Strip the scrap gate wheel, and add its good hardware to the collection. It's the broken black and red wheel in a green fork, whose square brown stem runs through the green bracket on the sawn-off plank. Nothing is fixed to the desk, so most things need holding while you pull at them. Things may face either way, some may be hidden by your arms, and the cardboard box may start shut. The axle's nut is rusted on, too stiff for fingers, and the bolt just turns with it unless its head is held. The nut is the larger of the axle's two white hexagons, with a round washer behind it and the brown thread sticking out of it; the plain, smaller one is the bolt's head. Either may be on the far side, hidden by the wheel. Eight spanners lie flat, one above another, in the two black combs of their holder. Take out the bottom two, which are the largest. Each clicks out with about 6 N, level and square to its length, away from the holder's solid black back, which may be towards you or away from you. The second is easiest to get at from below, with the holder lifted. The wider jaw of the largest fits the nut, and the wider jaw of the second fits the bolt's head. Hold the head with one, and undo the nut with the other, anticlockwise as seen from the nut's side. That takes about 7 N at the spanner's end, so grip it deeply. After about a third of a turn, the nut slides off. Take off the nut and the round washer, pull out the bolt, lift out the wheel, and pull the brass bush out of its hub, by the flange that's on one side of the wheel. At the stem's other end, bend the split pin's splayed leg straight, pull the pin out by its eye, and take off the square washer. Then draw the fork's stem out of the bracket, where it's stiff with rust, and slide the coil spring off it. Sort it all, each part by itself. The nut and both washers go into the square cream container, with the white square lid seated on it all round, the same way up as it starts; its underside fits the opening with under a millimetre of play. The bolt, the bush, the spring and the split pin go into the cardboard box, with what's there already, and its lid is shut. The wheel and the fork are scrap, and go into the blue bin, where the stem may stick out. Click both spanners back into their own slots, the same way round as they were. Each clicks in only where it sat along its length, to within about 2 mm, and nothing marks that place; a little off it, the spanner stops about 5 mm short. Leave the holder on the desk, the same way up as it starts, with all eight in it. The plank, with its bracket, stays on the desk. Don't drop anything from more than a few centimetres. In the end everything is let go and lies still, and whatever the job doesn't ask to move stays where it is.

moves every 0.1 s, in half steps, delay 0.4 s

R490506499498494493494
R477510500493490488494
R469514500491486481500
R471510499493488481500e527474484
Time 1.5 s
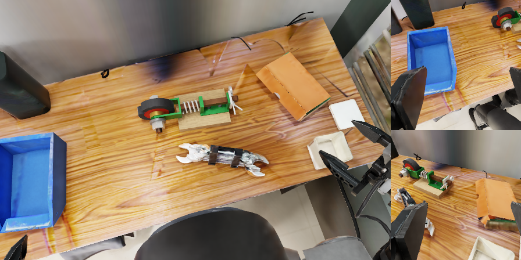C572 R562630290435526572575503566080e569641224 L431615250512559580599494489080e443612186

R474512497492488483494e529470483
R468510498492484483494
R463510500494482484500
R469510498493486486500
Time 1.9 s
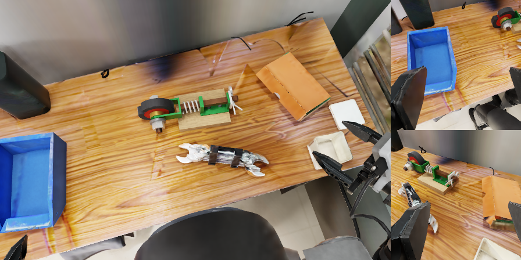C572 R558632290434533567571501570075e570640224 L431615250512559580599494489080e443612186

R474512497492488483494
R473514499491488481494e528476510
R469514498491486479500e531472517
R474512497492488485500
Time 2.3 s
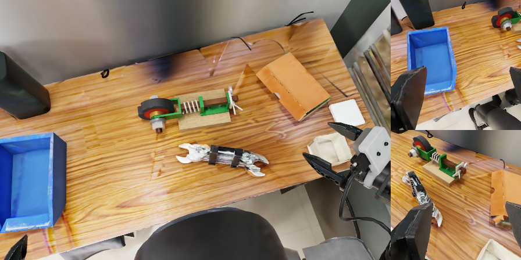C572 R553634290432543559565498576069e575635223 L431615250512559580599494489080e443612186

R472512497493488488494
R471512499492488485494
R469514498491486481500
R476512498492488483500
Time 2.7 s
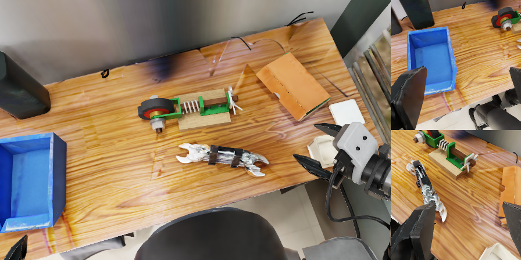C572 R548636290433553552559495581064e580632225 L431615250512559580599494489080e443612186

R476512498492488485494
R473512499492488485494e520472541
R469514498491486481500e521468551
R474512495492490485500
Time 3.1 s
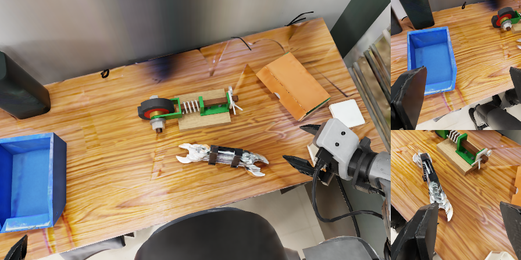C572 R543639290435562544551494585058e583629230 L431615250512559580599494489080e443612186

R476512498491490487500
R476514498490490485500
R473516499491486481500
R480516497490490483500e503470551
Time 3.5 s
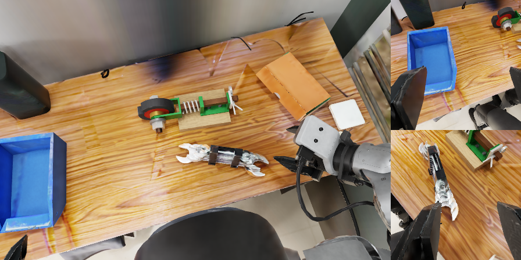C572 R538641289438570535544493590053e586625238 L431615250512559580599494489080e443612186

R480518497490490483500e501466552
R476514496488490484500
R475514500490490485500
R482516497488492484500
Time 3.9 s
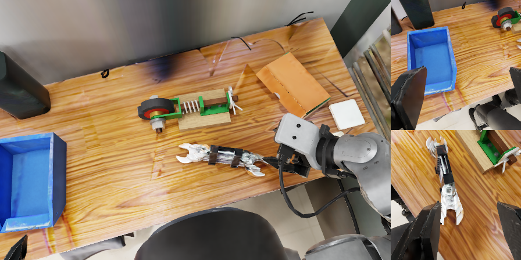C572 R533643289443577528536493593053e586623248 L431615250512559580599494489080e443612186

R488518499490492485500
R487514501492494485500e483478541
R487512501491494487500e486474538
R488508499491494487500
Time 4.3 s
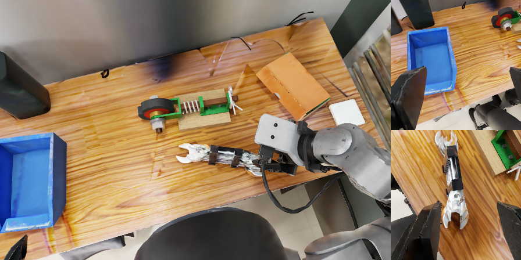C572 R528645289448583519527494596053e584619258 L431615250512559580599494489080e443612186

R488508499492496490500
R489508501494496490500
R493506502496498493500
R495502505497498495500
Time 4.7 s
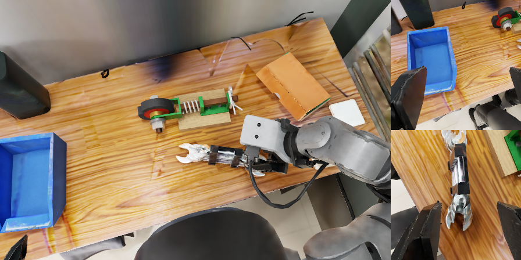C572 R525647288454588513521497598053e581616266 L431615250512559580599494489080e443612186

R492500506497498495500
R490498508499498496500
R490498508497498495500
R488500505497496495500e490478516
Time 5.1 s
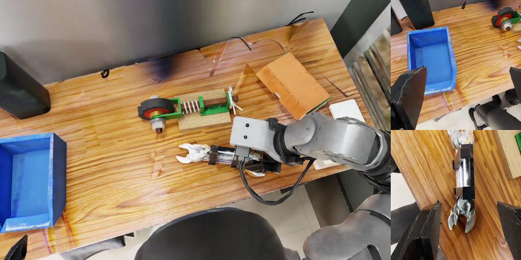C572 R523649287459591508517499598053e578613270 L431615250512559580599494489080e443612186

R488500507499496496500e489476518
R486500505499496496500
R486500505497498495500
R488498507499498496500
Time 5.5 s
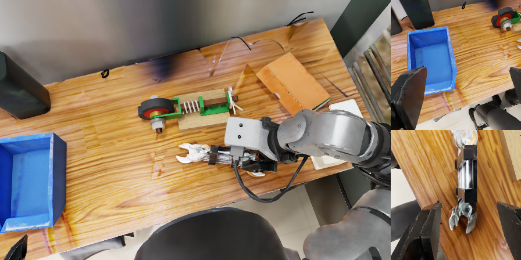C572 R522650287462593505515501599053e576612273 L431615250512559580599494489080e443612186

R490498508497498495500e488476513
R492496508e493470511
R492494508
R493494504
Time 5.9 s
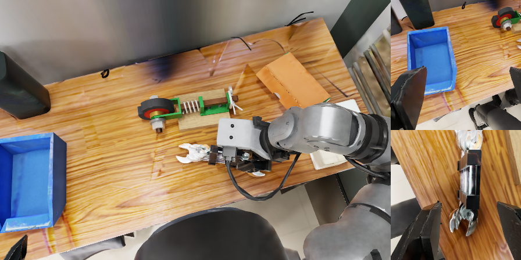C572 R520651287466594502512502599053e574609276 L431615250512559580599494489080e443612186

R493490511
R493488512
R493488512505500503500
R494488513505500503500
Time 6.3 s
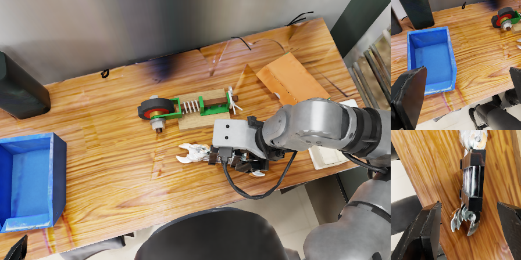C572 R520652287469595499510504599053e573607278 L431615250512559580599494489080e443612186

R494488513505500503500
R494488515507502504500
R494488515508502502500
R493488512505502503500
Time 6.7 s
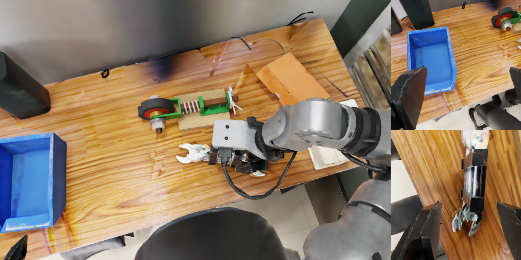C572 R519652286469595498510505599053e573607278 L431615250512559580599494489080e443612186

R493488511
R493488511
R493488512505500503500
R492488514507502504500
